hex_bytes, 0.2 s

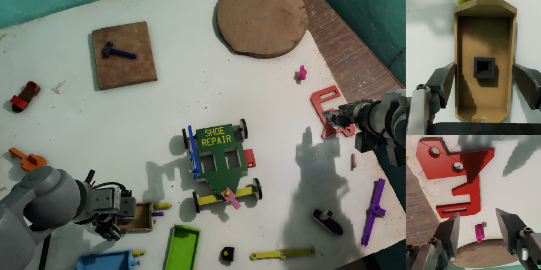R 323 853 367, -19 87 46, -93 0 -37, 45. L -182 905 115, 26 97 2, 4 1 -100, 64. Camera 922, 0 94 33, 100 0 0

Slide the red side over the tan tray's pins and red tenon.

800800800800800800846800800800800800800BE6
